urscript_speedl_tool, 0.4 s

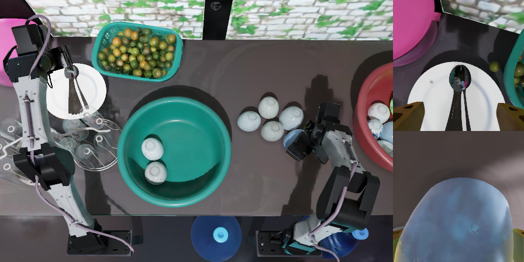R 365 1049 315, -11 97 20, -62 9 -78, 82. L -455 854 532, -18 78 59, 95 -1 31, 62. Camera 1084, 0 95 32, 100 0 0

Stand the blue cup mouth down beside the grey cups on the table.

speedl(in_tool([0.002, 0.001, -0.001, 0.00, 0.01, 0.00]), a=5) # right
rq_move(0) # right
speedl(in_tool([0.000, 0.000, 0.000, 0.00, 0.00, 0.00]), a=5) # left
rq_move(86) # left
